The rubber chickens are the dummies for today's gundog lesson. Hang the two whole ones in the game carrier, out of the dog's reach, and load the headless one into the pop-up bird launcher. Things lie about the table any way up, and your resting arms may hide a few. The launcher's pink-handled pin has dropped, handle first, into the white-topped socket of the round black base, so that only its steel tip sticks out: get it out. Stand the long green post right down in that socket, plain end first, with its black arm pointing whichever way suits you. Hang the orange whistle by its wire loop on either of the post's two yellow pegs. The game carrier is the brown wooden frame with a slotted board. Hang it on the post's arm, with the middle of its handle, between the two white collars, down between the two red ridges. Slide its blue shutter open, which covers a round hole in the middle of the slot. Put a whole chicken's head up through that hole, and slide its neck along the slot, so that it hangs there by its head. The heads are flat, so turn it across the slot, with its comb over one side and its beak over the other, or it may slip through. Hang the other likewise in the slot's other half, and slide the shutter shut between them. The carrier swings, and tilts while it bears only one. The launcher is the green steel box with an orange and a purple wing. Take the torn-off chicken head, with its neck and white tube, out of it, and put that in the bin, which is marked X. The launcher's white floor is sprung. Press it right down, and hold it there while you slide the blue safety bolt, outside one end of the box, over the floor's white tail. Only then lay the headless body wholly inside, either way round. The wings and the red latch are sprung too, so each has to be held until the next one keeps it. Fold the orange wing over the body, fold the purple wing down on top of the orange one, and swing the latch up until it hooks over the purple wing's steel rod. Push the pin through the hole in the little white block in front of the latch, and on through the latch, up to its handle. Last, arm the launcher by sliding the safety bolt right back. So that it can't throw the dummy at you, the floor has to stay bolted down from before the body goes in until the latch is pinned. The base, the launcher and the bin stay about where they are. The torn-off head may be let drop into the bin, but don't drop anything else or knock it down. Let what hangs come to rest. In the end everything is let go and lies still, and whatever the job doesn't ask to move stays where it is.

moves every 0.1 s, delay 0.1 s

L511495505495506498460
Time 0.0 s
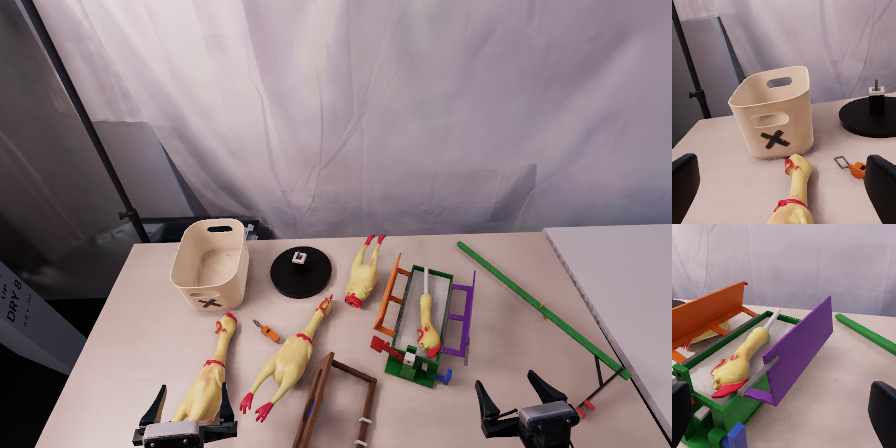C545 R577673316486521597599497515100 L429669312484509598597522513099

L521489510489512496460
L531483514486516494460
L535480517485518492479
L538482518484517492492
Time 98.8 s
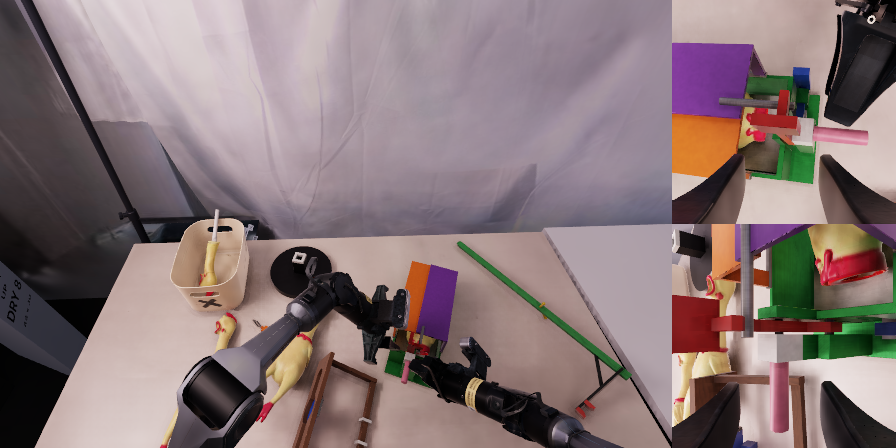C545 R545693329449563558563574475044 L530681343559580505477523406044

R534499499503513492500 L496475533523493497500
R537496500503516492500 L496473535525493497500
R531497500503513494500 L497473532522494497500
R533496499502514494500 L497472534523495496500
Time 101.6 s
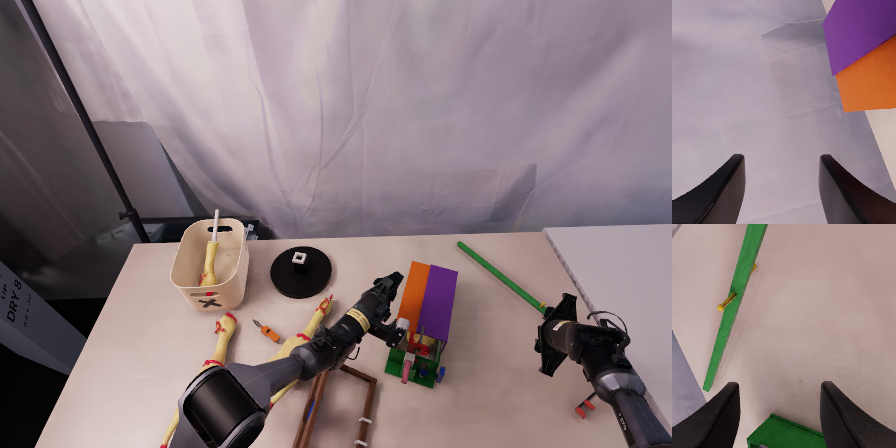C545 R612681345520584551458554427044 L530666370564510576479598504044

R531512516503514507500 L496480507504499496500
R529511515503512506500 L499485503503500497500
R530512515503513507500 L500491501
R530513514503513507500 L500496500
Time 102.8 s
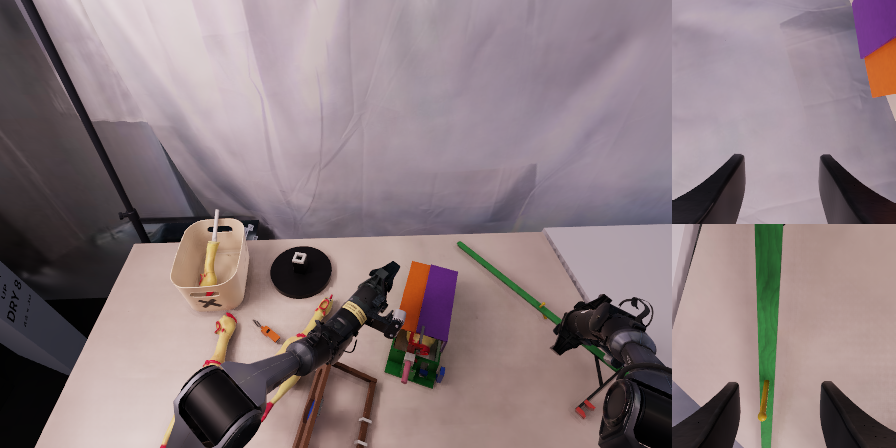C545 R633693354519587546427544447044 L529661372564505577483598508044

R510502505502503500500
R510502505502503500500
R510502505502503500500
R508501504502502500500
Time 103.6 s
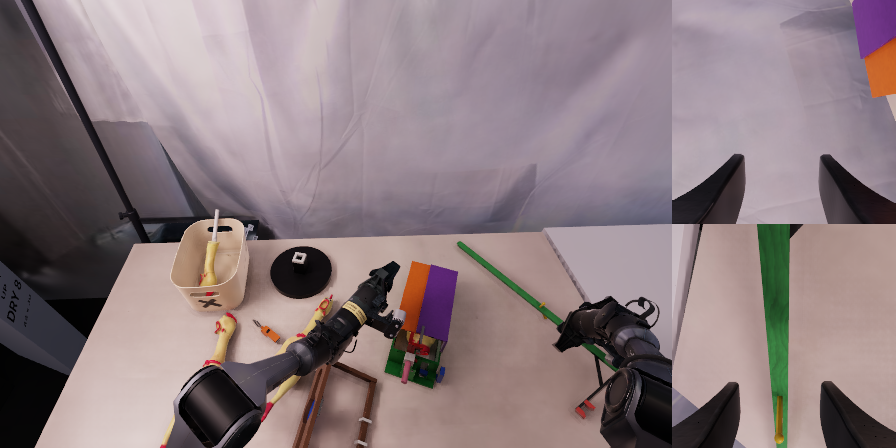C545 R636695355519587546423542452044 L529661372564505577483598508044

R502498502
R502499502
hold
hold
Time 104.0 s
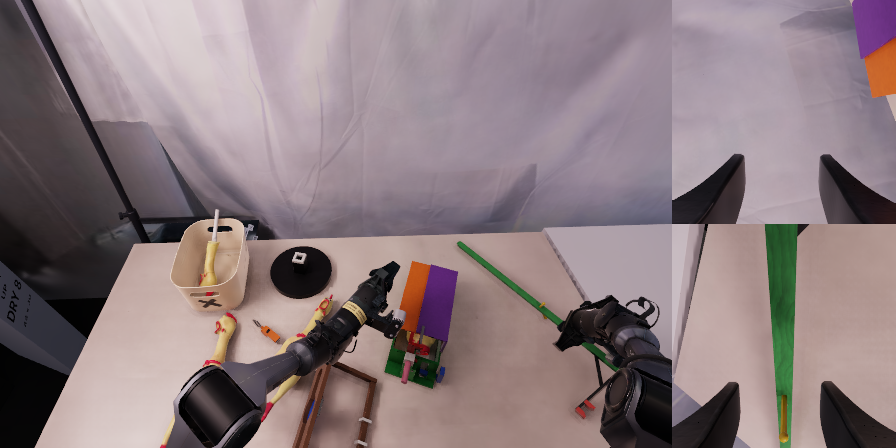C545 R637694356520586547424544452044 L529661372564505577483598508044

hold
hold
R502513507
R504523513499499501500
R505526516
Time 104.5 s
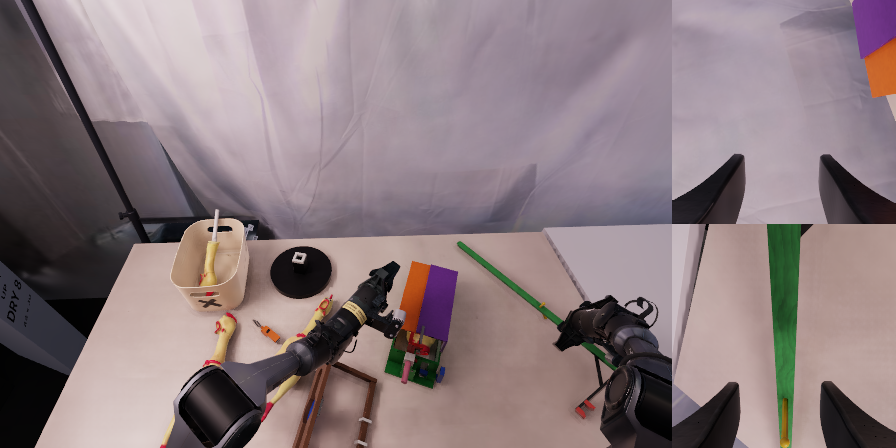C545 R638698357520586546424544452044 L529661372564505577483598508044

R503518512
R503513511
R502512510
R502511510
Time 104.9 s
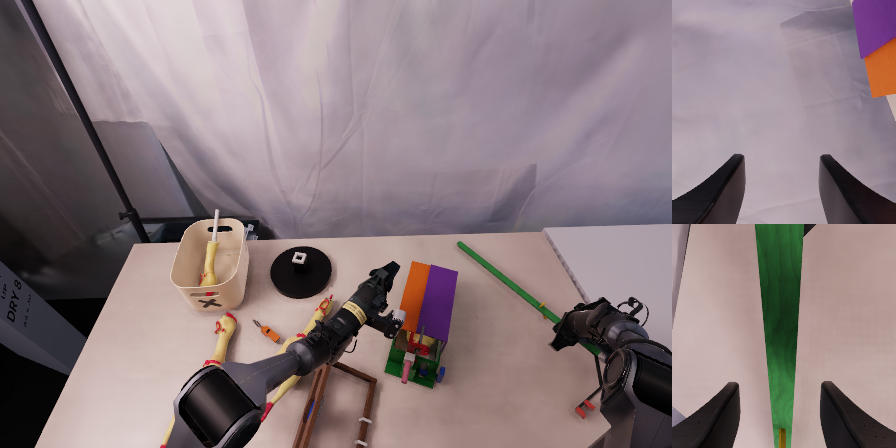C545 R640704361520587546424543451044 L529661372564505577483598508044

R501510509
R500508508
R499506507
R499505507
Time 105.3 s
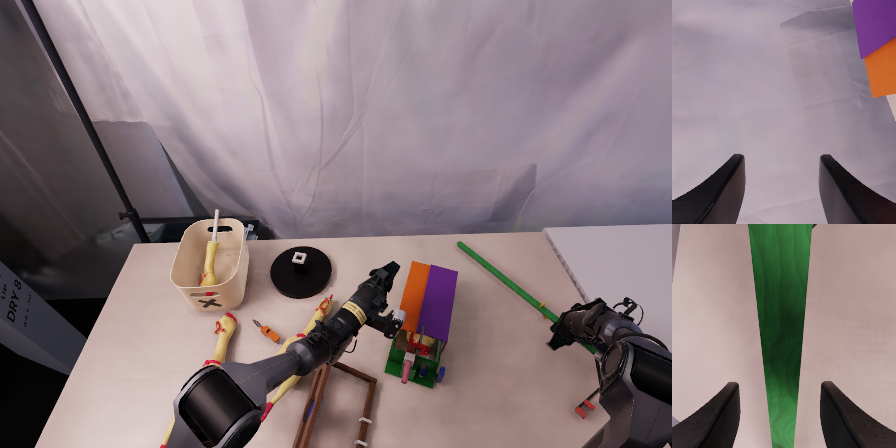C545 R640708362519587546424543451044 L529661372564505577483598508044

R500505507
R500506507
R499504505
R498502503
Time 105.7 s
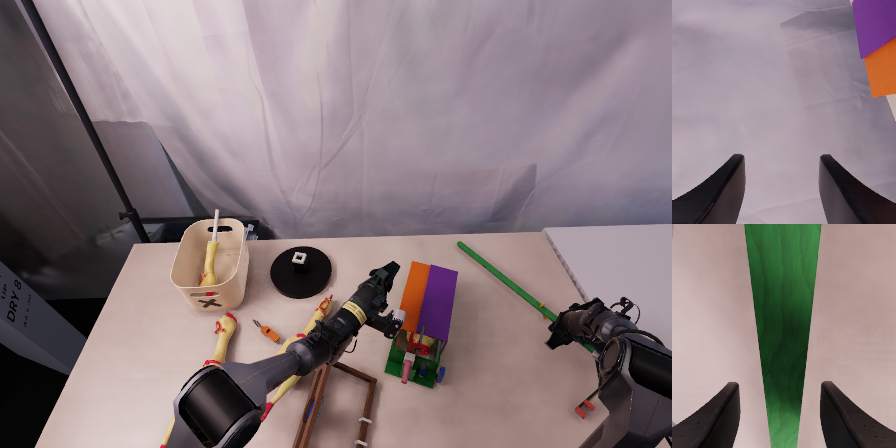C545 R641710364519587546424543451044 L529661372564505577483598508044

R498500503
R498500503
R498500502
R497499502
R498499502
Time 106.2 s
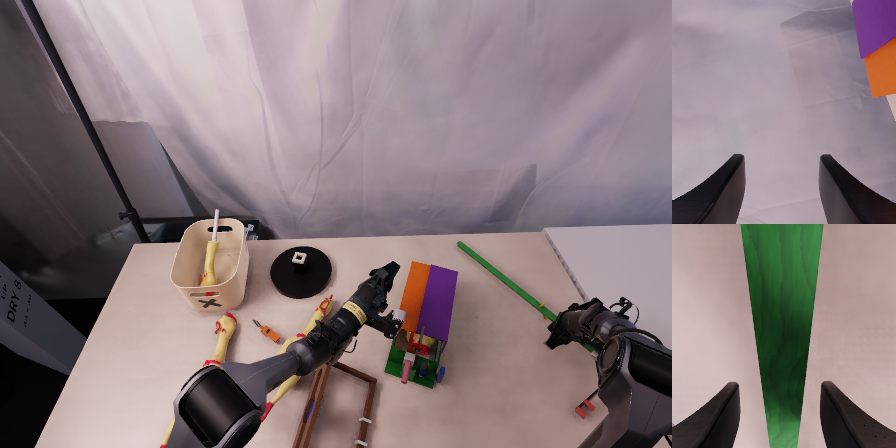C545 R641710364519587546424543451044 L529661372564505577483598508044

R499499501500500500460
R499499500500500500460
R500500500500500500471
R500500500500500500485
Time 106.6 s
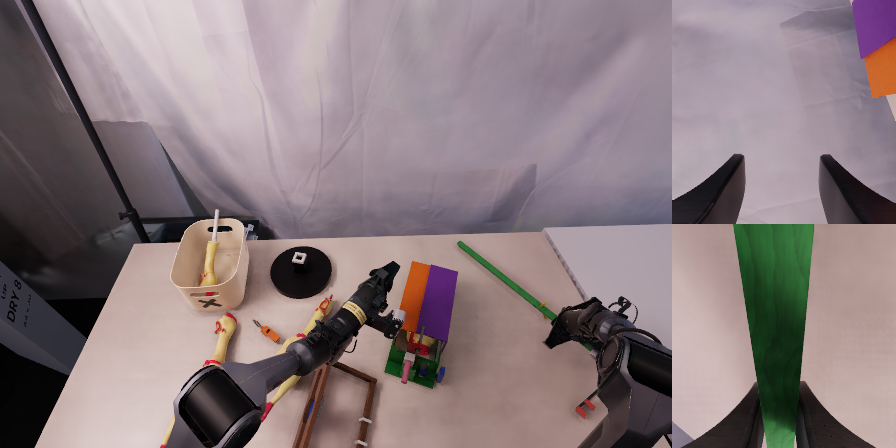C545 R641710365519587546424543451016 L529661372564505577483598508044

R500500500500500500485
R500500499500500500484
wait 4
R500485499 L505495503505501499500
R499471499 L510490506511503497500
R492460499500500502490 L513487509515504496500
R486453500501499503490 L515488509517505496500
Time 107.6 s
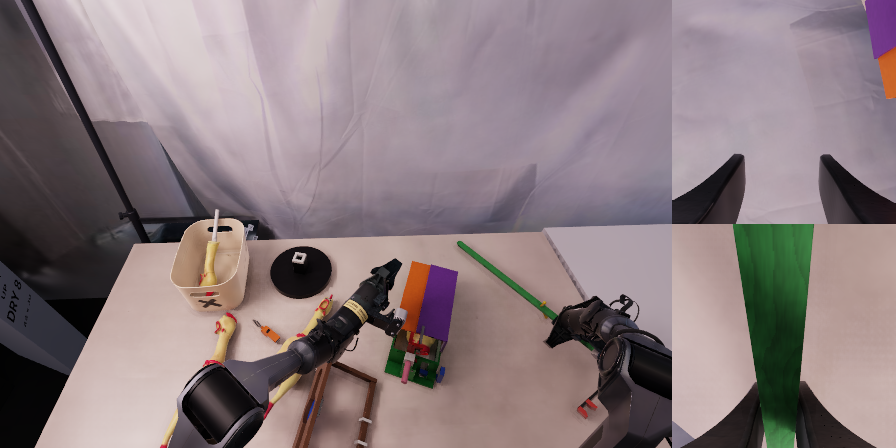C545 R640705364518587545423541451016 L531658373566497575486597517044

R488465500 L511493506512504497500
R478474500502498504490 L509495503510503497500
R469479500502497506490 L508496503509503497500
R460479500503496507490 L509495503510504497500
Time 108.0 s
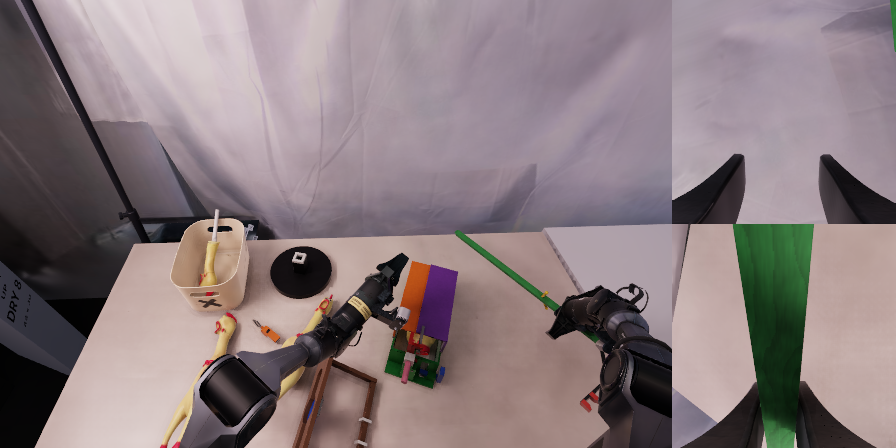C545 R634696364514587547423540450016 L534655375569485571490595529044

R467484499502497506490 L507497503508503498500
R467485498502497507490 L504499502505502499500
R464483498502496507490 L502501501
R458481498503495508490 L501502501
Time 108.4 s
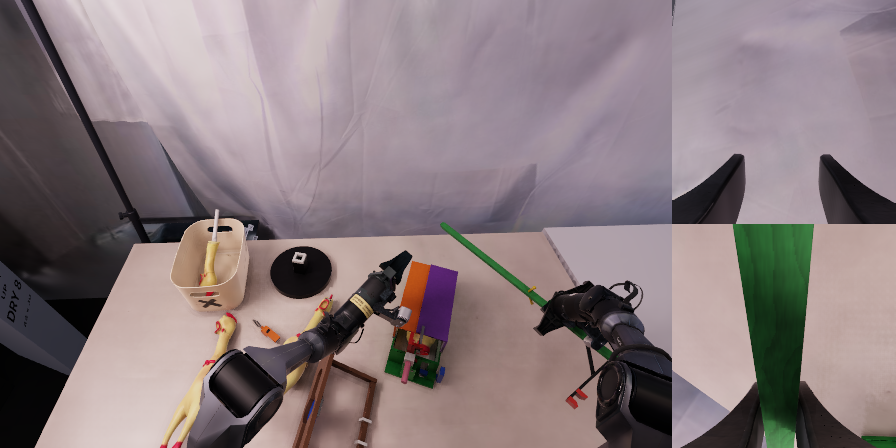C545 R624692364507587549422536448016 L535654375570480568492593536044

R467484498502496506490 L501503501
R467484498502496507490 L501503501
R464483497503495507490 L501503501
R458481497503494508490
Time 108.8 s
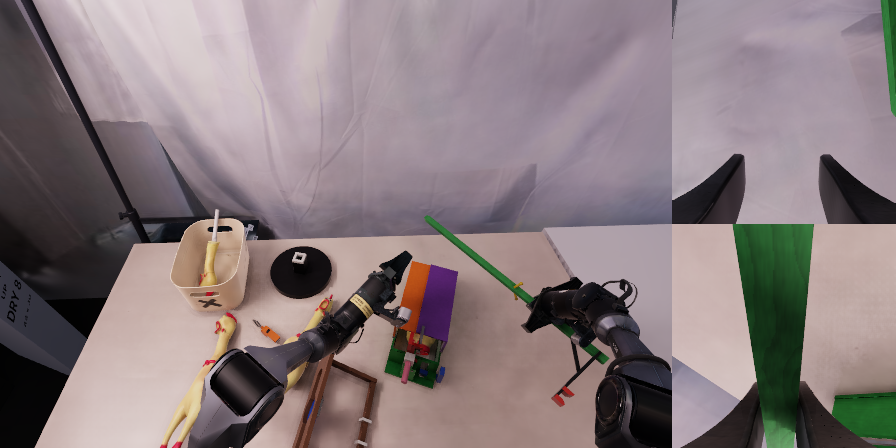C545 R612686364498585552423532445016 L536655375570479568493593536044

R466485497502495506490
R466485497502494507490
R463483496503494507490
R458480496504493508490
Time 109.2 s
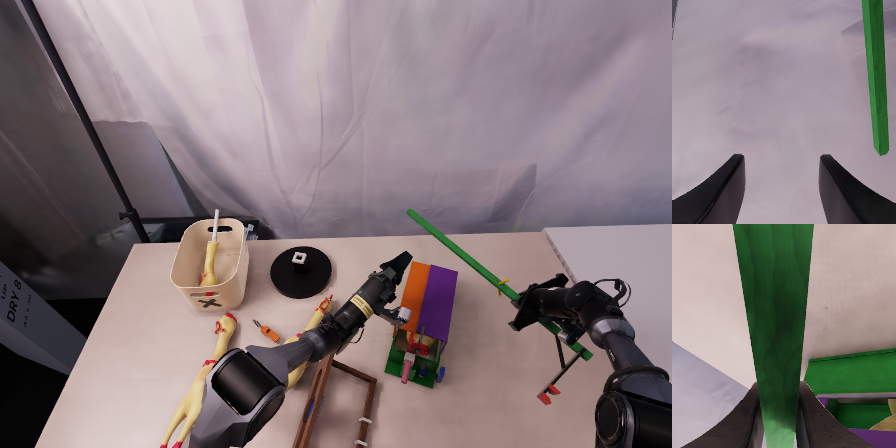C545 R601681364489583554424528441016 L536655375570479568492593536044

R466484496503495507490
R467484496503494507490
R463483495503493508490
R460481494503492508490
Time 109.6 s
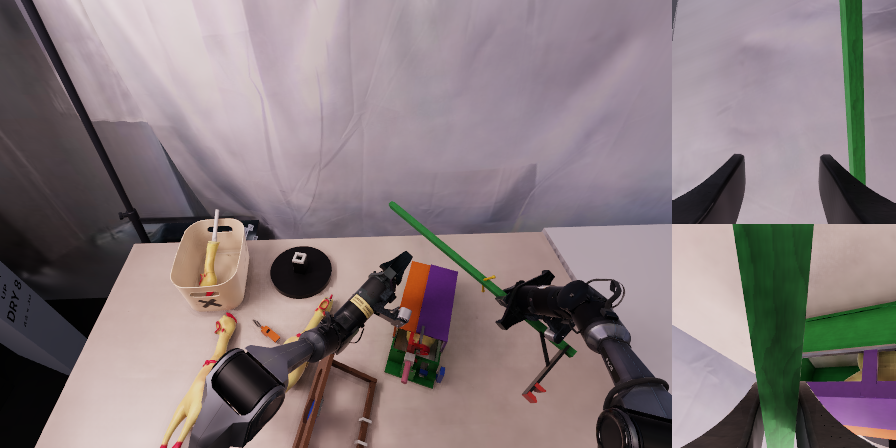C545 R590676363480580556427526437016 L536655375570479568492593536044

R466484495502494507490
R471485495502495506490
R475487495502496506490
R476487495502496506490
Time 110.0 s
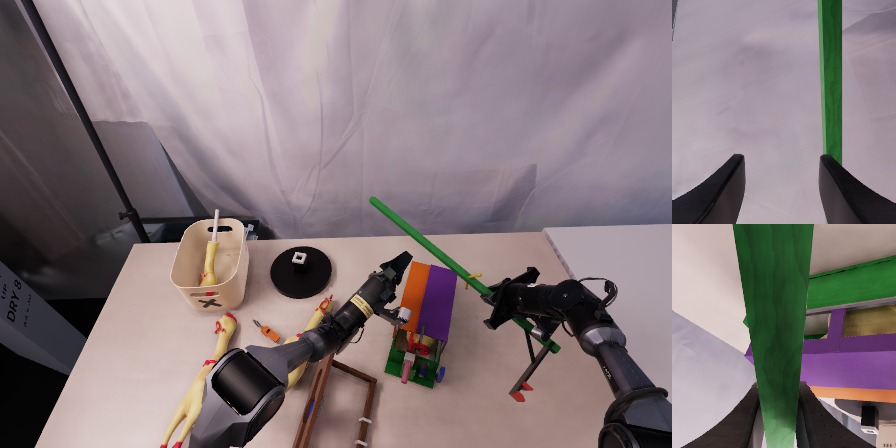C545 R581672362472577557430523433016 L536655375570479568492593536044

R479488495502497506490
R482490495501497505490
R485491495501497504490
R486492496501497503490
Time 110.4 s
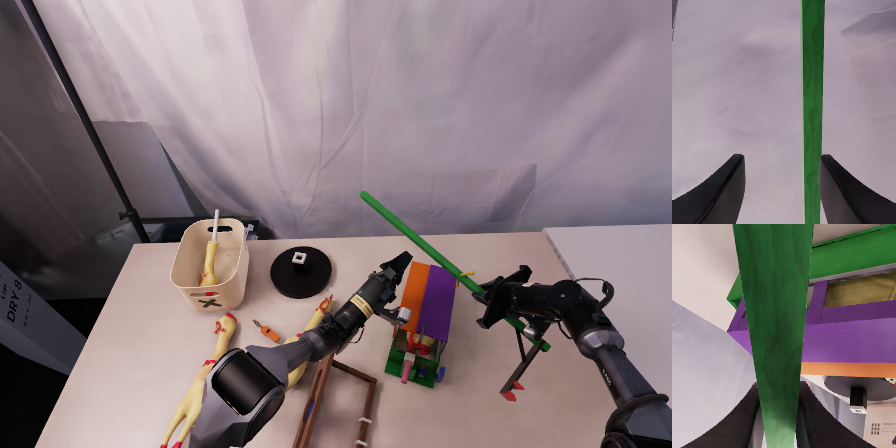C545 R576670361467575557430521431016 L536655375570479568492593536044

R487492496501498503490
R488492496501498503490
R488492496501498504490
R490494496500499504490
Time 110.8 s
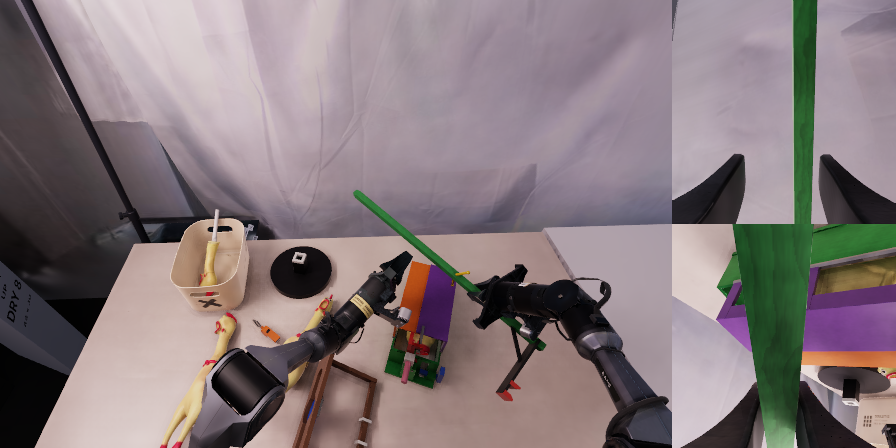C545 R573668361464574557431521430016 L536655375570479568492593536044

R493495496
R495496497
R496496497
R496496497
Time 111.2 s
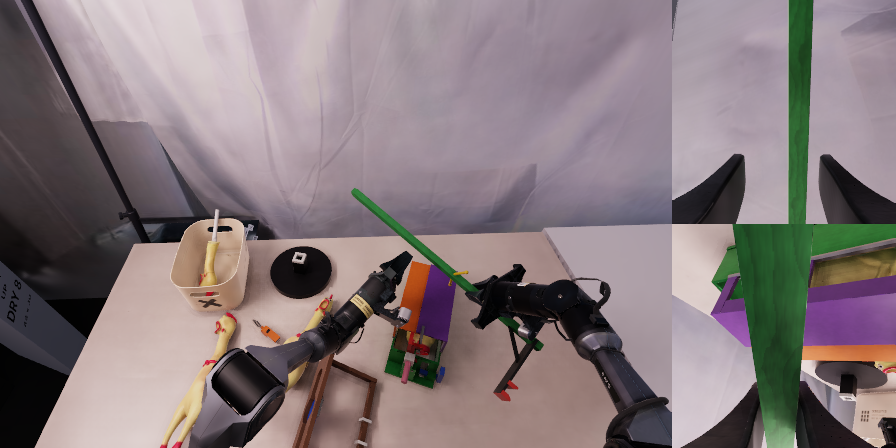C545 R572668361463573557432520430016 L536655375570479568492593536044

R496496497
R497496498
R498497499
R499498499
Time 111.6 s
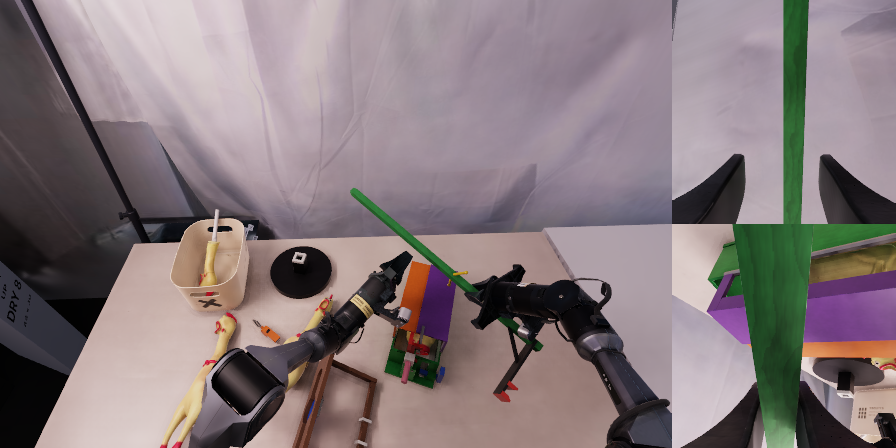C545 R571668360462573557432519430016 L536655375570479568492593536044

R499499500
hold
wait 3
L508499508
L515499514
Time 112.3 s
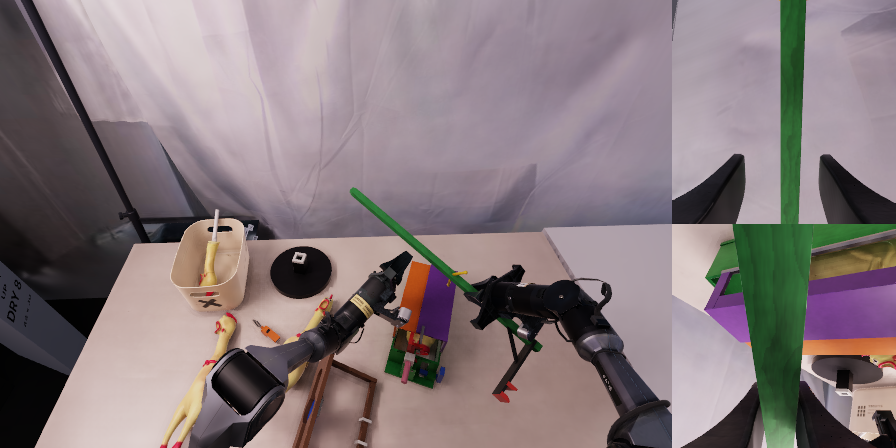C545 R571667360462573557432519429016 L536654376570478568493593537044

L518500516
L516502514
L513502512
L512501509
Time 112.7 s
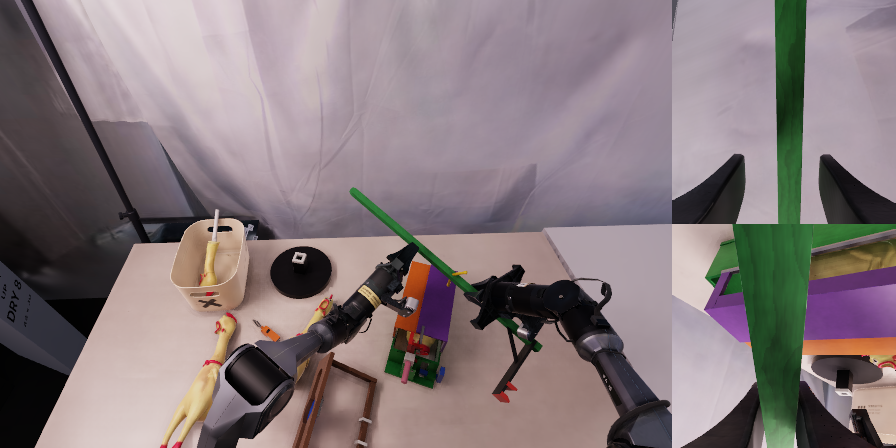C545 R571667360462573557432519429016 L541653382570478568493592538044

L510500506
L509501504
L509501504497501500500
L509501504497501500500
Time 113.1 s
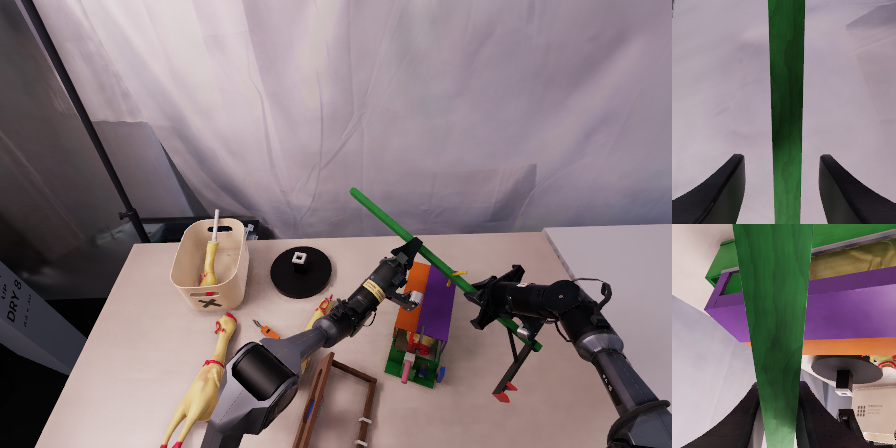C545 R571667360462573557432519429016 L543653385570478568492592538044

L510501504
L508502502
L506502499
L505502498
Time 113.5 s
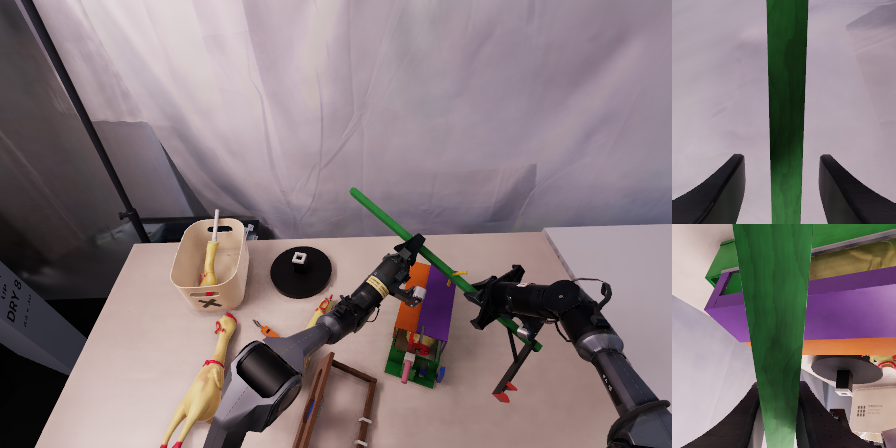C545 R571667360462573557432519429016 L544653386570478569492593537044

L504502498
L504502498
L503502498
L503502498
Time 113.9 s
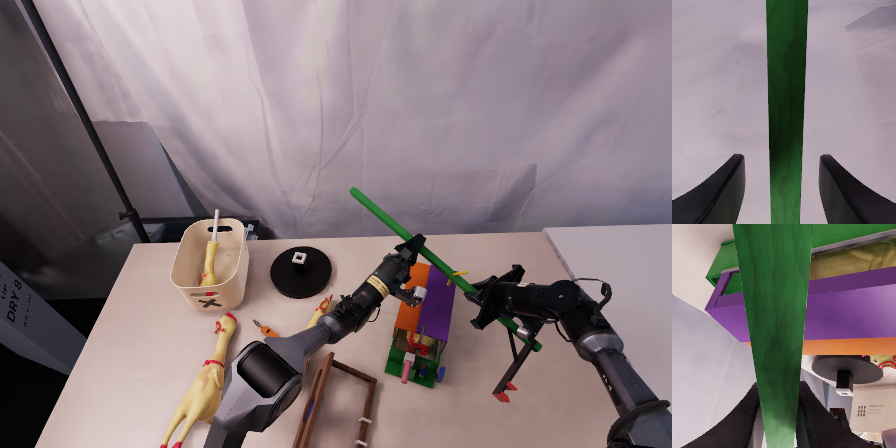C545 R571667360462573557432519430016 L545653386570479568492593536044

L502501498499501501460
L501500499500500500460
L500500500500500500471
L500499500500500500485
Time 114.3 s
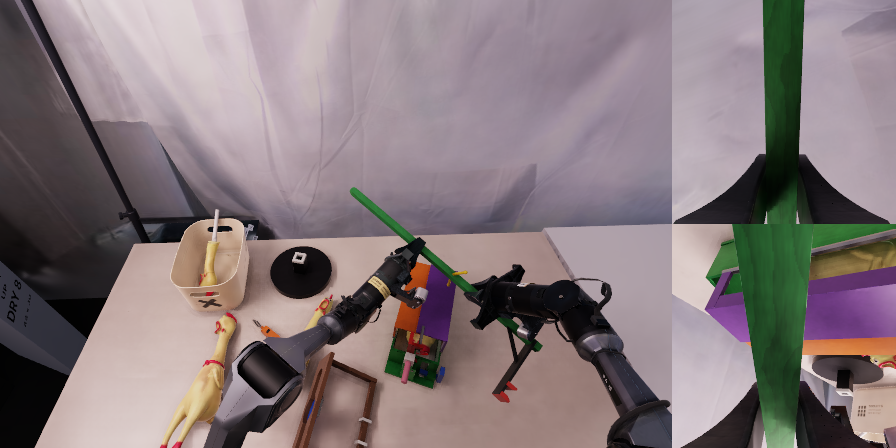C545 R571667360462573557432519430016 L545653386570480568492593535016

L499499500500500500485
L499499500500500500485
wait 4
R501500500500500499529
R501500500500500500529
R500500500500500500522
L499496500
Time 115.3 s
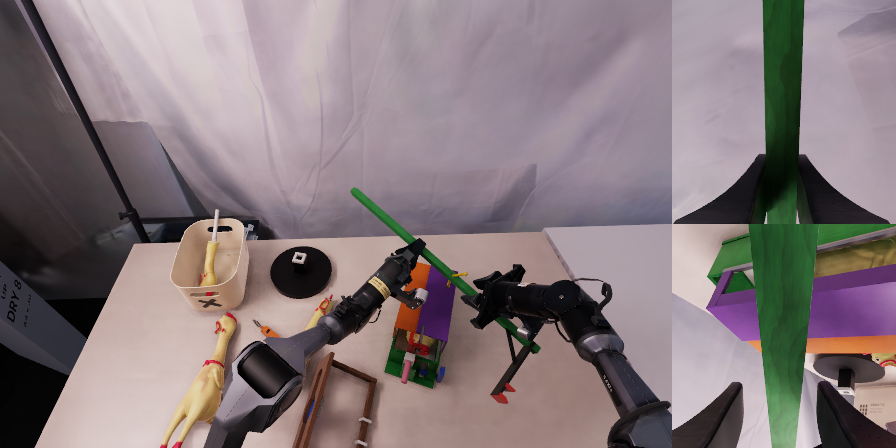C545 R571667360462573557431519430044 L546654386571482568490593535016

L499495500
L499496500
L499496500
L499496500
L499496500
R506491491 L499497500
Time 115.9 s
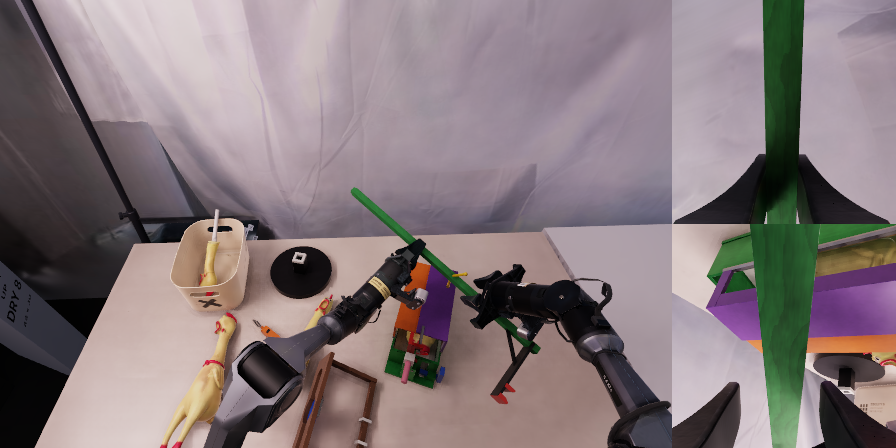C545 R571667360462573557431519430044 L546654386571481568491593535016

R511480482 L500497500
R514472474
R515469471
R511480479 L488503509499498500490
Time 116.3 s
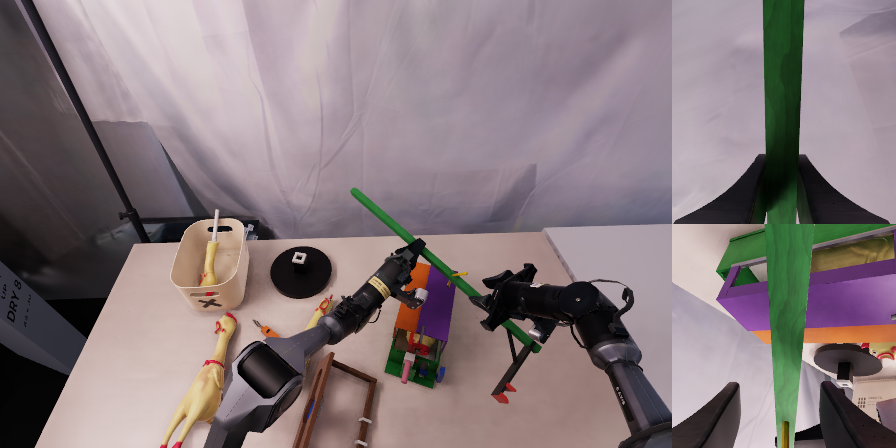C545 R575659354462572558431520430044 L546654386571481568491593535016

R505491488 L477507518497496501490
R502499494 L468510525495495502490
R502500497 L473508521497496502490
R502500497 L473509520496496502490
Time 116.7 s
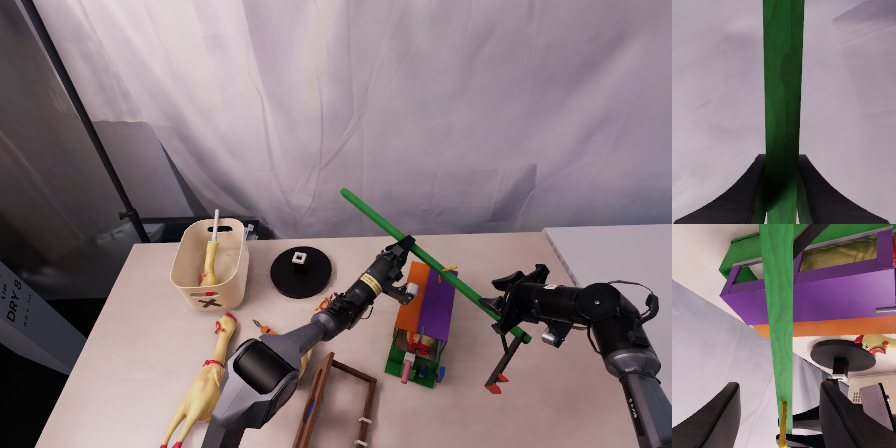C545 R576656352461572558432520430044 L537656392567483572491595531016

R502500497 L471510520495495502490
R502500498 L468511522494495503490
L475509517495496503490
L472509517495496502490
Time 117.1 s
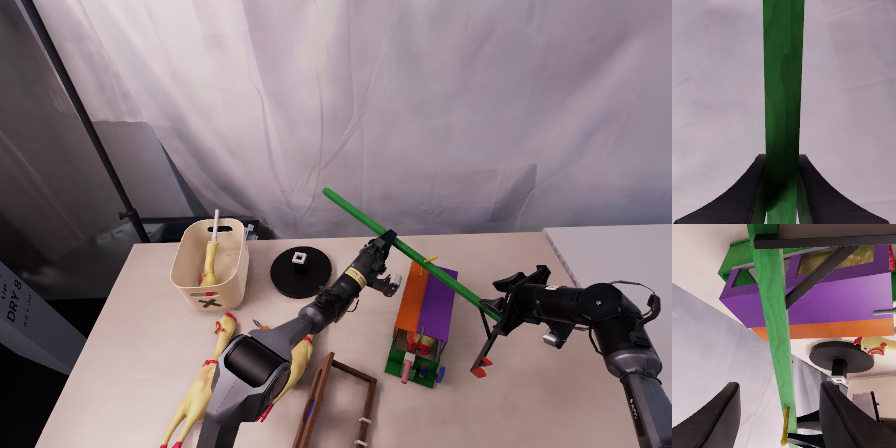C545 R576657351462573557432519430044 L528658398563487577489596526016

L469509517494496501490
L466509519492495500490
L473508516494496500490
L471505516493496499490
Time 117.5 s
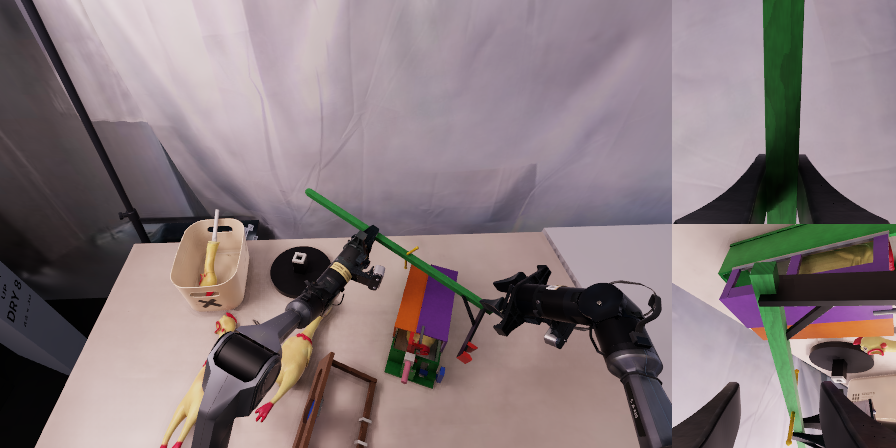C545 R576657351462573557432519430044 L518660404558491581489598519016

L468504516492495497490
L463504518490494496490
L471503514492495498490
L470500514491495495490
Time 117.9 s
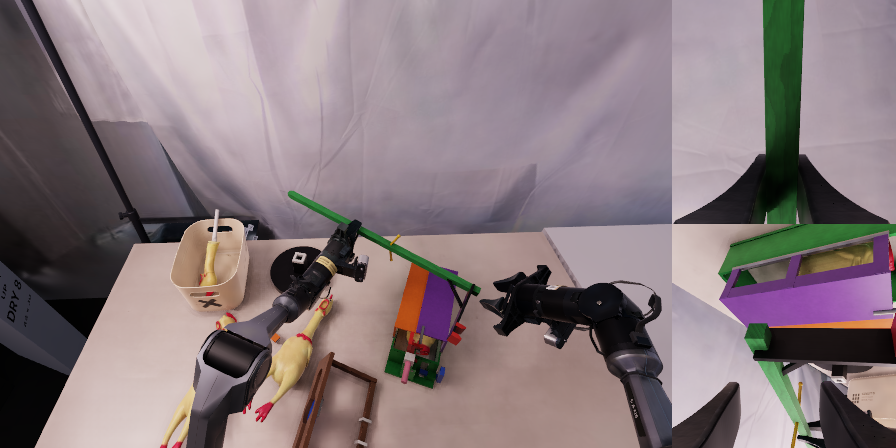C545 R576657351462573557432519430044 L507660409553494585494599510016

L468496514490495492490
L471494512491496491490
R490501512501495500516 L473490512492496490490
R480501523503490501516 L478487511492496489490
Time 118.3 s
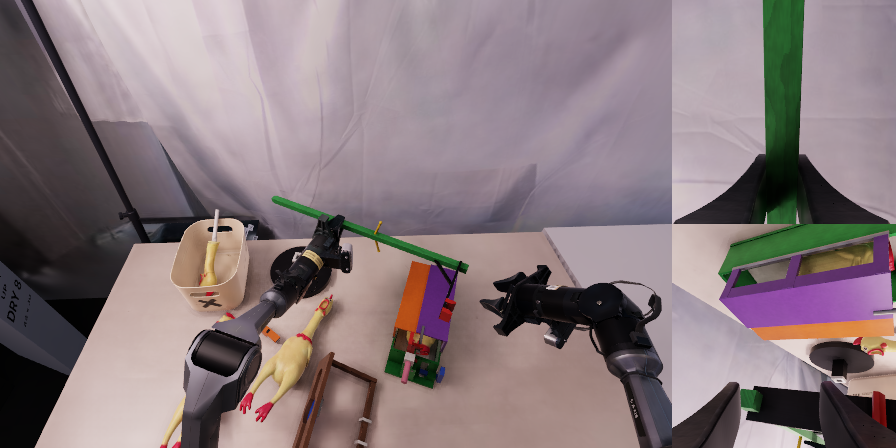C545 R576656352462572557432520430053 L497659413548497588505600501016

R472504531504486501507 L481485510492497488490
R468505535505484502500 L484482508493497487490
R467504537506485502500 L485481507494498487490
R467504537507485502500 L486481507494498487490
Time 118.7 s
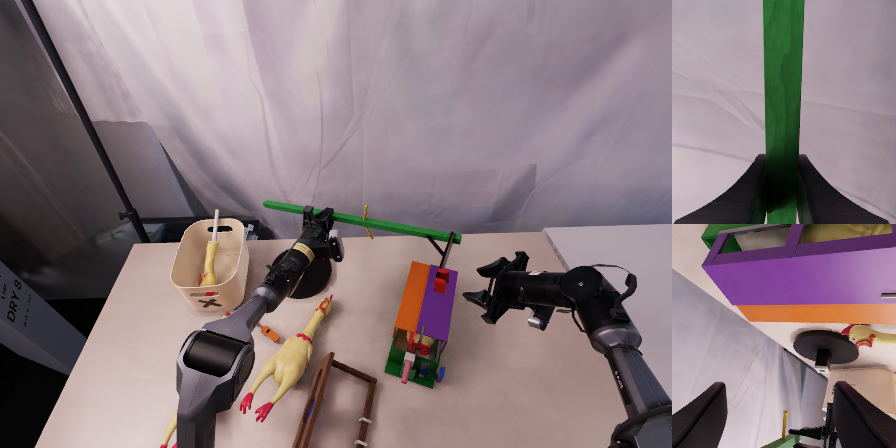C545 R567657361451570552444521420059 L492654415544497590521598493016

R477503526505490501500 L491487505496498492490
R477504525506491501500 L492487504496498492490
R473504528506490501500 L492486504495499490490
R467505533508487501500 L491483505494499487490
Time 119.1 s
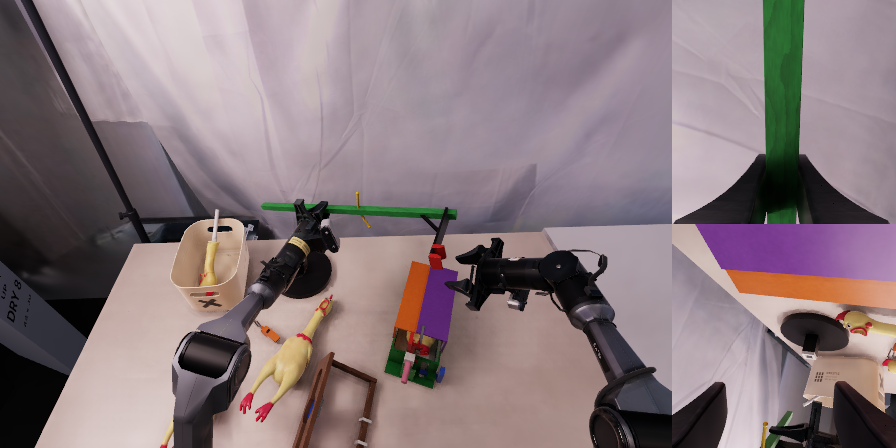C545 R559658369444566550454525415059 L489650416542496591532594489016

R475504524506491501500 L492486504496499490490
R474505524507491501500 L493486504497499491490
R470505526507490501500 L493487504496499490490
R465506531509488500500 L492486504495498488490
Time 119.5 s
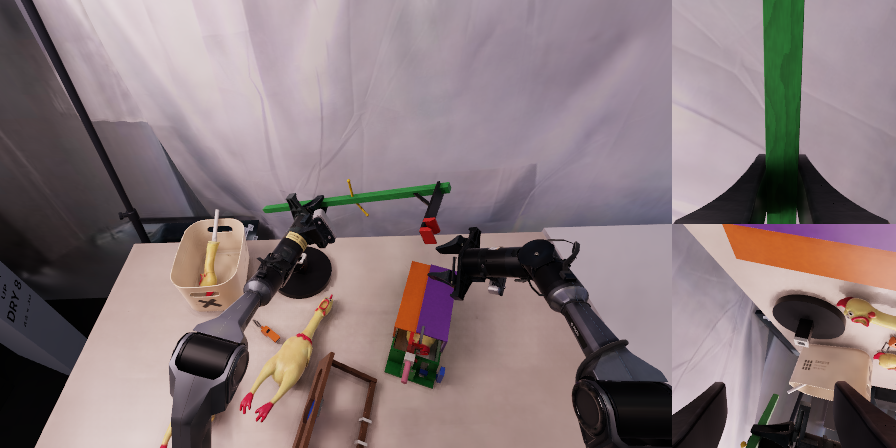C545 R551659377437562547465531412059 L488646417541494591545588485016

R462508530510488500500 L490485504494498487490
R462509530510488500500 L490485504494498486490
R462509529510488501500 L489485505494498485490
R461510527511488501500 L488487505494498486490
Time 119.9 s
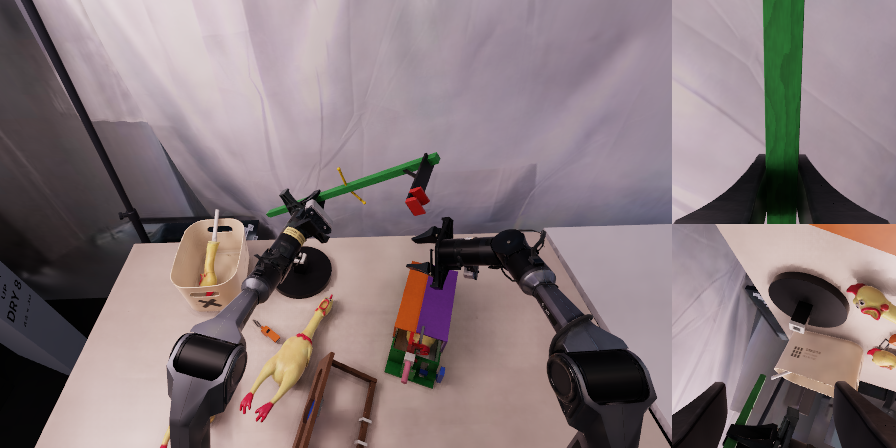C545 R539662386431558543478540411059 L485642418538493592559578481016

R460511526512489500500 L488489505494498486490
R460512525512489500500 L488490505494498486490
R459513523512489500500 L487491504494498486490
R459514522512490500500 L486492504494498486490
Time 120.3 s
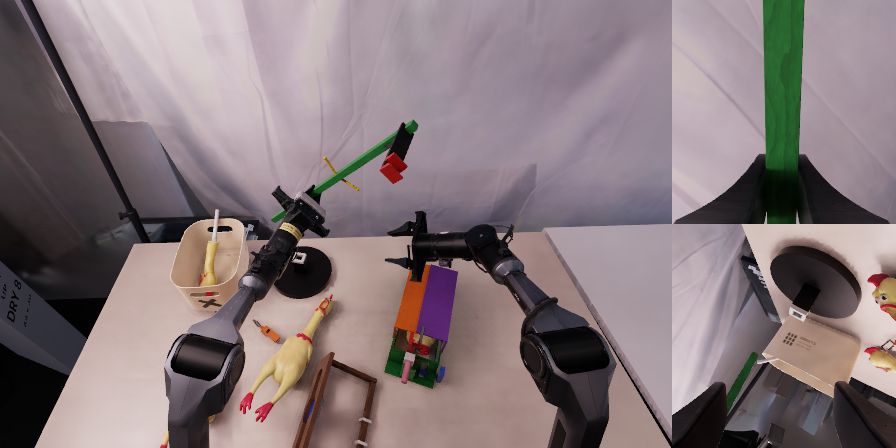C545 R526665393424552540490551414059 L482640419536492593572565477016

R459515521512490501500 L486492504494498486490
R459516519512490501500 L486494504493498486490
R458518517513490500500 L486495504493497486490
R459518516513491500500 L486496503493497487490
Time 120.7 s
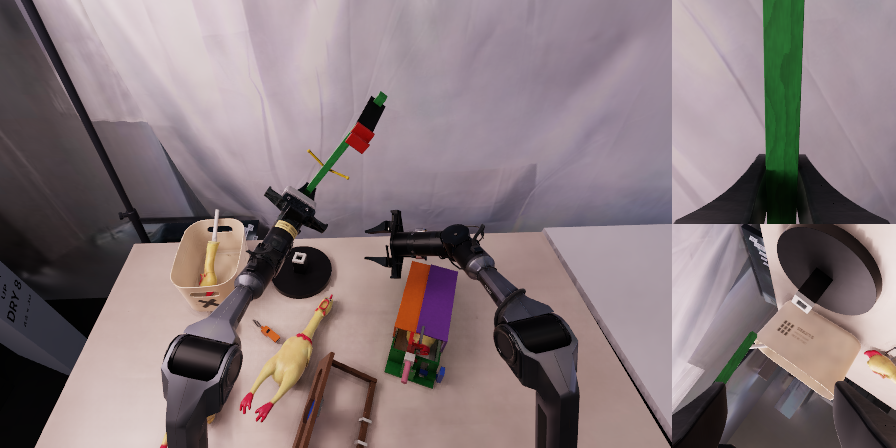C545 R513670399419546536500561421059 L479639420533493594583549475016

R459520515513491500500 L486496503494497488490
R459521513514491501500 L486497502494497487490
R460521512514492501500 L486498502494497488490
R462522511514493500500 L487499501493497488490
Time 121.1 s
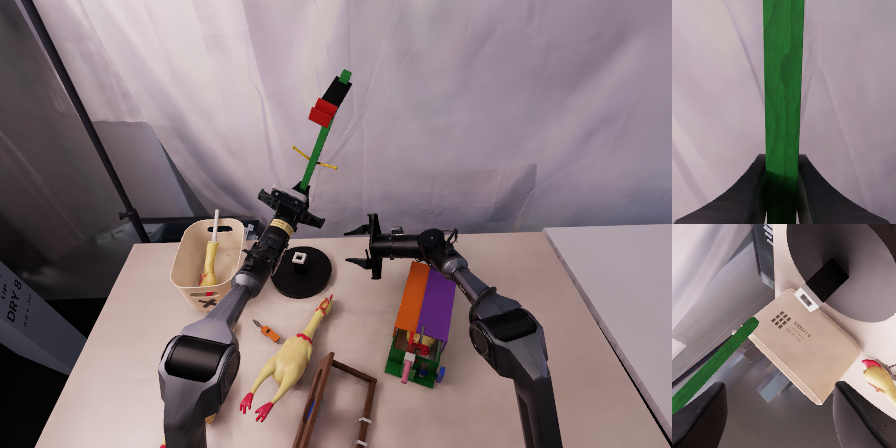C545 R502676402415541534507571430059 L476638421530494595590535474016

R465521509513494500500 L488502500493497490490
R470519507512495500500 L489503500494498491490
R474517506510496501500 L491504500495498494490
R482511504507498501500 L493504500496498497490
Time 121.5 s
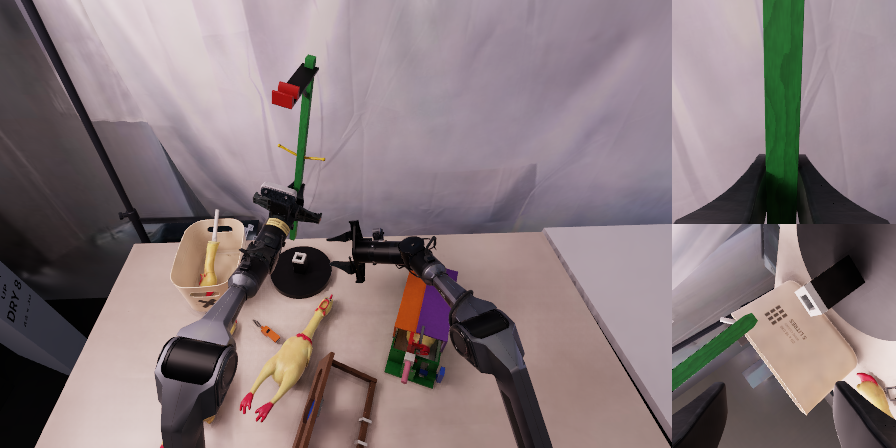C545 R490684404412536531512580442059 L473638421526495596595517475016

R490506503504499500500 L492505499494498494490
R495503502 L490506498492497489490
R496502501 L491509498493498491490
R497503500 L493511499496498496490
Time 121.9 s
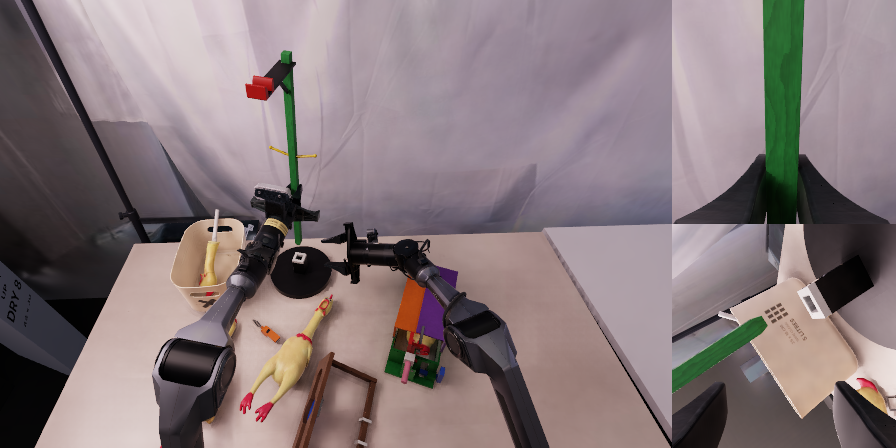C545 R489684405412534531512582444059 L471639420524498597597502476016

R497504500 L495512500
R497504500 L497511500499499503490
R497504500 L498510501500500504490
R499502500 L499511501501500505490
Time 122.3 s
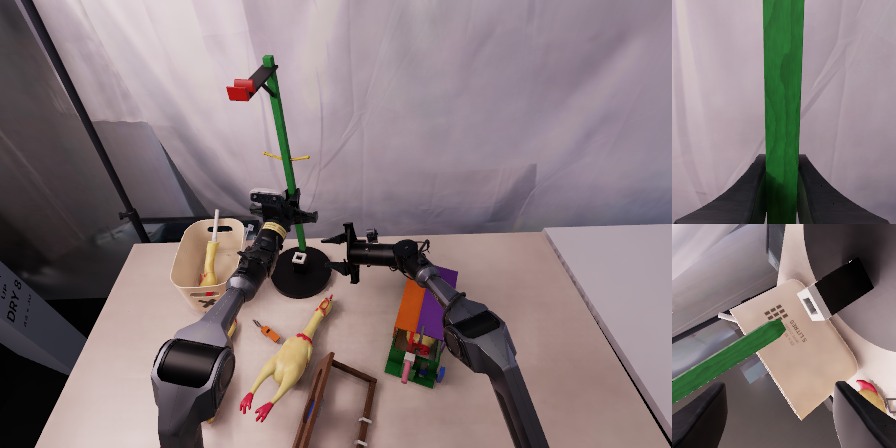C545 R489685405412535532513582445059 L470642420523500597597497477016

L499510501501500505490
L499509501501500505490
L499508502500500506490
L499507502500500506490
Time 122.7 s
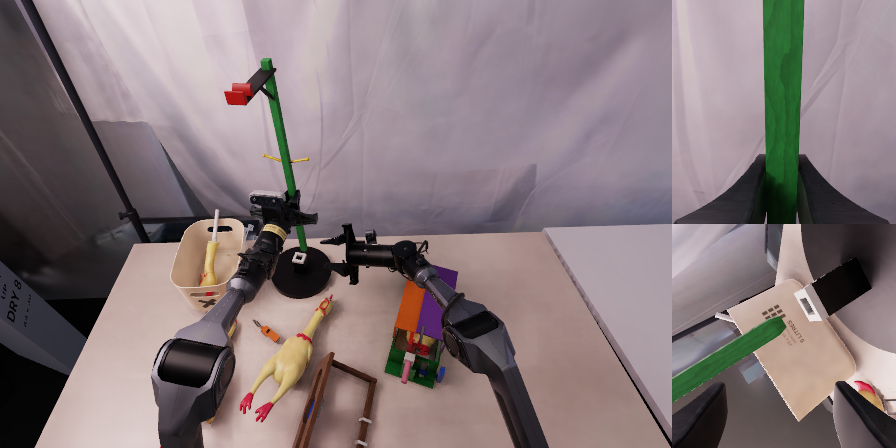C545 R488685405412535532513582445059 L470642419523499597597496477016

L499507502500499506490
L499507502500499506490
L499505501500500505490
L500504501500500503490
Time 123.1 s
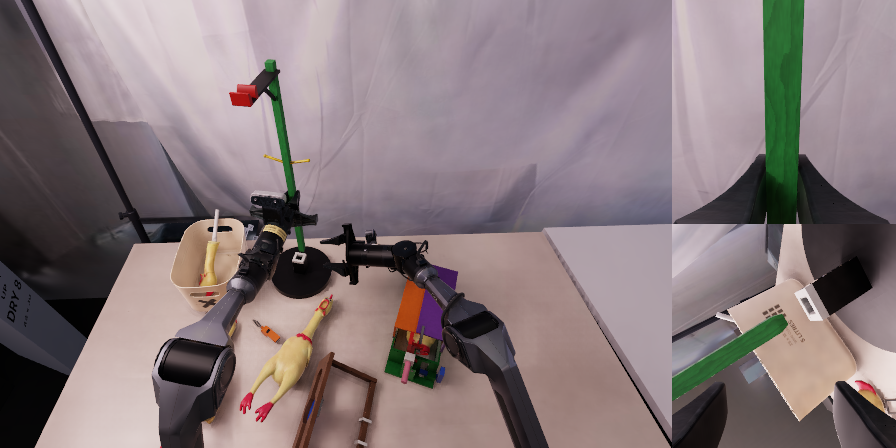C545 R488685405412535532513582445059 L469643420523499597597500477016

L500502500
hold
hold
hold
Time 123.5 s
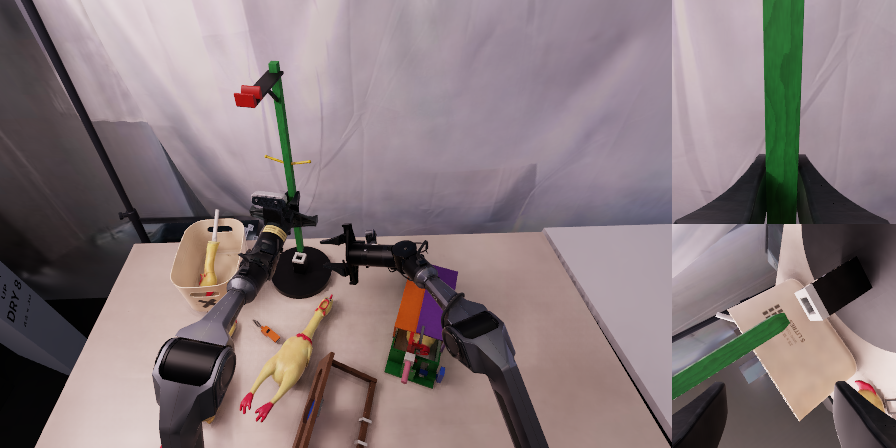C545 R488685405412535532513582445059 L469644420523500597597501477016

hold
L498503500
L497506500
L497507500
L497507500
